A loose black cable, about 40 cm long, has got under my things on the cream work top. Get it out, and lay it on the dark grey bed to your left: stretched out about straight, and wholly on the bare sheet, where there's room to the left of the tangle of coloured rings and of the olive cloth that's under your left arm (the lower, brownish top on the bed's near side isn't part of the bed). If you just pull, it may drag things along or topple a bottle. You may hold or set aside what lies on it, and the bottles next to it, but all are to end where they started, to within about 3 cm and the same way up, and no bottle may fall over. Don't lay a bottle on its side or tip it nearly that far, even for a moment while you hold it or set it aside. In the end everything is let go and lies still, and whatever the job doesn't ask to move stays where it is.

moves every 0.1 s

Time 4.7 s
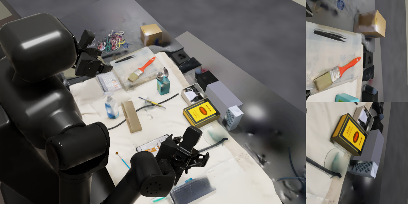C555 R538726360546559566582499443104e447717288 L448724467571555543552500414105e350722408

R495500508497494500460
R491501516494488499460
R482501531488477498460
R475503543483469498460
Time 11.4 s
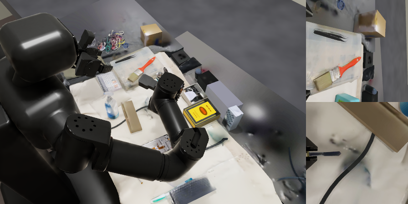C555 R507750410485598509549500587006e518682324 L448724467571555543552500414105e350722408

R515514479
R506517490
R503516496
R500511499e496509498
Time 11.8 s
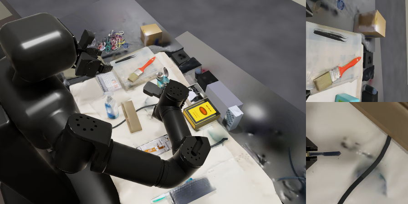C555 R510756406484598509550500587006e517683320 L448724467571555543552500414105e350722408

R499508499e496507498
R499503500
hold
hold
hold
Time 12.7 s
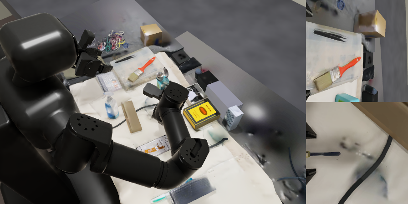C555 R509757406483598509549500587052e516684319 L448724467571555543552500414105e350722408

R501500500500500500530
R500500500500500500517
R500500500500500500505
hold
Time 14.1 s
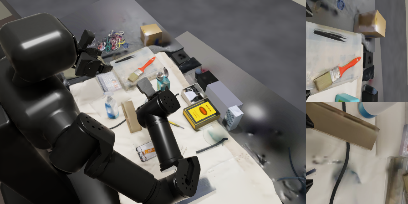C555 R490745406476588540582496558075e508694306 L448724467571555543552500414105e350722408

R446506495509522510500
R451512497505520507500
R465510501503513505500
R475508500502508504500
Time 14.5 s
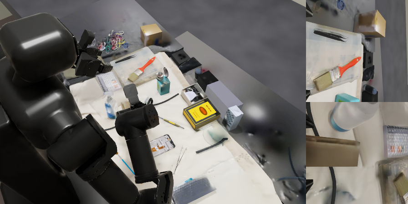C555 R474748405480583552593499536075e491710302 L448724467571555543552500414105e350722408

R492504501501504500500
R494501499
hold
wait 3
R500503501
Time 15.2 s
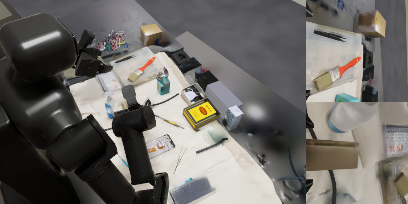C555 R473749405481583553594499534075e488712302 L448724467571555543552500414105e350722408

R501507501
R501514500
R501519499
R500517498
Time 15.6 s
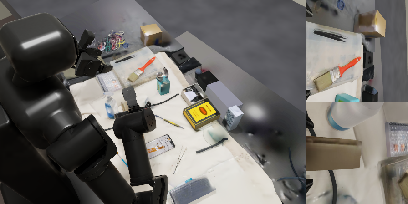C555 R473754406481582553594499535075e487712301 L448724467571555543552500414105e350722408

R500512498
R500506498
R500503498
hold
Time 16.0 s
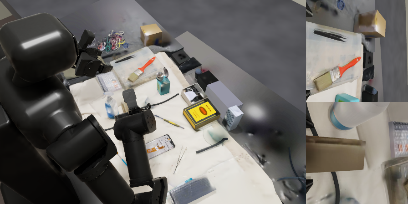C555 R473756406481583553594499534075e486712300 L448724467571555543552500414105e350722408

hold
hold
R501501500500501500466 L500500500500500500460
R501501500500501500466 L500500500500500500460
R499501499499500501476 L500500500500500500460
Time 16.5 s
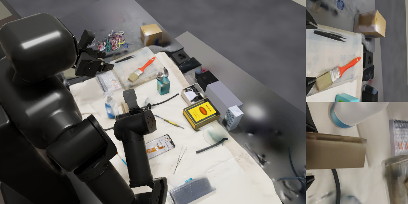C555 R474756406482583553594499534065e486712300 L448724467571555543552500414070e350722408

R499501499499500501477 L500500500500500500460
R499501500500500501477 L500500500500500500470
R499501500500500501477 L500500500500500500483
L500500500500500500495
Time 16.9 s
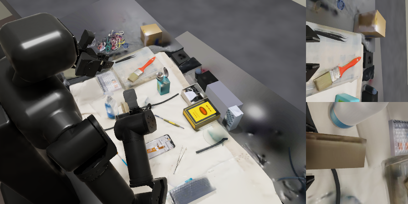C555 R474756406482583553594499534065e486712300 L448724467571555543552500414035e351722409

hold
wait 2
R499495499 L508500498499503501500
R499490499 L516500496498506501500
R503478497 L532500492497513502500
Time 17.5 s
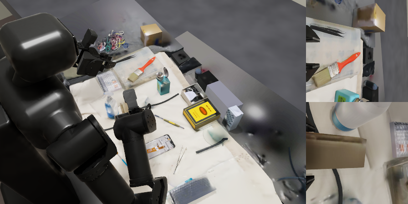C555 R473754404480584551594502534065e487711299 L453724465573557537545499411035e355722415

R508466498 L544502488495517504500e526496564
R523471488503500498490 L548501483495520504500
R534482477502500498490 L549503478493522505500e529482570
R540494468 L542504471489515507500
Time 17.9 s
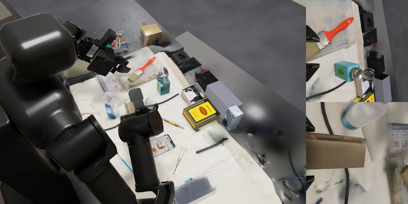C555 R481746397480583552594501535065e490706293 L471724456576564511520492402035e366718438

R539496468 L535506464484509509500
R539498466 L530507456482508509500
R539499465 L525508452482508509500e528488520
R536499469 L520514451481508510500e516486521
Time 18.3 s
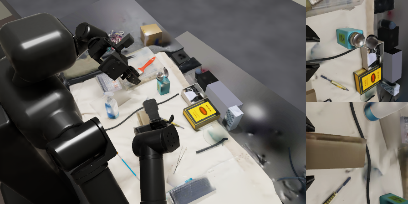C555 R494745386480583553594501535065e490696278 L481726440569571487512472405035e380715446

R532499472 L516522456482507511500
R523499480 L511527467493499515500
R516499487 L506528479505492518500e517491508
R507499495 L502531483510491519500e517491508
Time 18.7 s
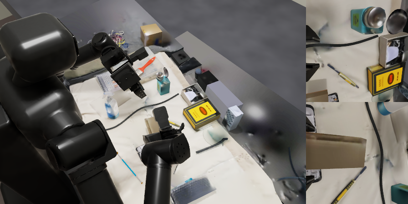C555 R503745377480583552594501534065e489689271 L486737426552584484524468408035e389711450

R503498499 L499537488512490520500
R501497501 L498535490510491518500
R502497502 L498532492508492516500e519490506
R502497502 L499523497506494511500e513483517
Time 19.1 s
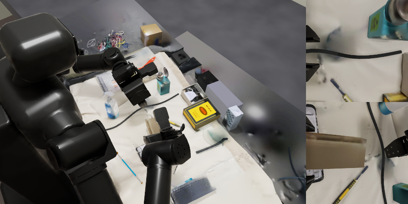C555 R503746376481583552594501533065e489689270 L486749423532595501541487410035e396710449

R501497502 L498515500505497507500
R501498502 L498507499502499503500
R501498501 L499503499e502496504
Le501496504
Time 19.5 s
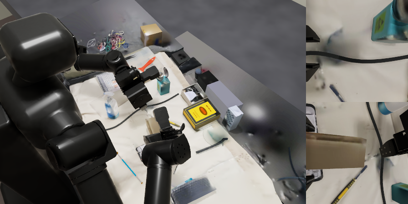C555 R503745376481583552594500534065e489689270 L486753423526596506544493411035e398707453

hold
hold
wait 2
L501502500
L501505499
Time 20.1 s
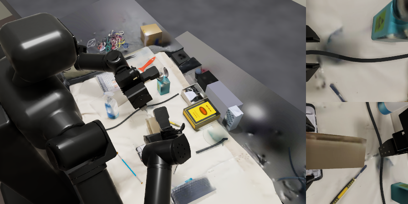C555 R503745377481583552594500534065e489689270 L486753423527596505544493410035e398706453

L501506500
L500507499e503488512
L500508499e503486515
L499505502
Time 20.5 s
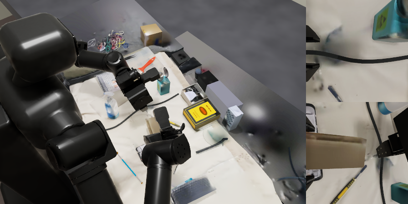C555 R503745376481583552594500534065e489689270 L486756423527596505544493411035e399703456

L500505500
L500505501
L500506501e503490509
L500506501e503488511
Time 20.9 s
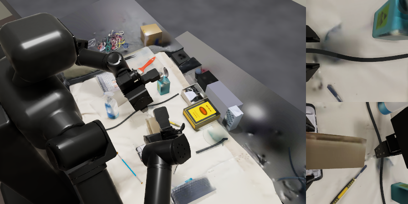C555 R503745376481583552594500534065e489689270 L487756422527596505544492411035e399701458

L500500500500500500500
L500500500
hold
hold
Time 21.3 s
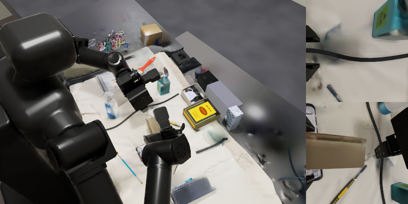C555 R503745376481583552594500534065e489689270 L487756422527596505544492411035e400700459

L500500500500500500465
L500500500500500500465
L499500500500500500478
L500500500500500500494e501495504
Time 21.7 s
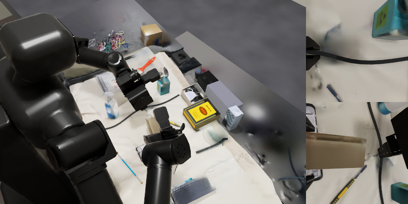C555 R503745376481583552594500534065e489689270 L487756422527596505544492411007e400700459

L500500501500500500494e501495504
L500500500501501500494
L500500500
hold
